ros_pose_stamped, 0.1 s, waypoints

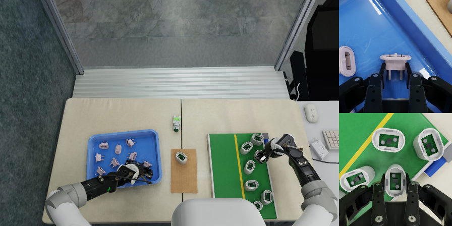R 461 -356 65, 15 14 -98, 67 -74 -1, 37. L 433 168 19, 43 -27 -86, -52 -86 1, 31. Camera 4 50 1266, 50 0 -87, -2 -100 -1
right_pose: {position: {x: 0.4605, y: -0.3563, z: 0.0653}, orientation: {x: -0.929, y: -0.356, z: -0.094, w: 0.040}}
right_gripper: {position: 0.0370}
left_pose: {position: {x: 0.4334, y: 0.1679, z: 0.0193}, orientation: {x: 0.931, y: -0.257, z: 0.250, w: 0.073}}
left_gripper: {position: 0.0313}

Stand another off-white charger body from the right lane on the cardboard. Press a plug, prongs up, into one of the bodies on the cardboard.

right_pose: {position: {x: 0.4625, y: -0.3539, z: 0.0865}, orientation: {x: -0.929, y: -0.354, z: -0.097, w: 0.040}}
right_gripper: {position: 0.0212}
left_pose: {position: {x: 0.4341, y: 0.1675, z: 0.0185}, orientation: {x: 0.932, y: -0.254, z: 0.249, w: 0.069}}
left_gripper: {position: 0.0168}
